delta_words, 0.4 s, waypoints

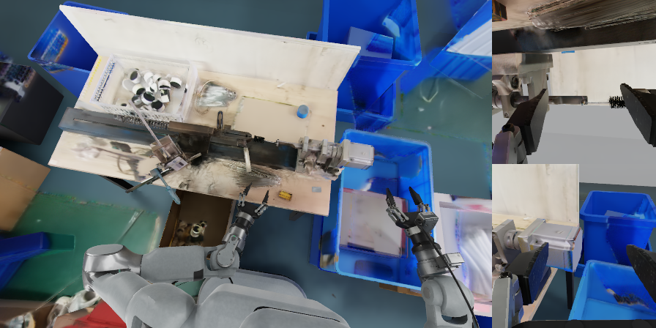R 477 786 195, -7 24 97, 100 0 7, 71. L 52 953 246, 42 21 89, -91 0 42, 63. Camera 1046, 0 94 34, 100 0 0

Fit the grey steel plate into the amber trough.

R left 118 down 125 away 34 tipnear 22 cw 3 close 21 L left 140 up 80 away 41 tipnear 8 cw 4 tipleft 4 open 1
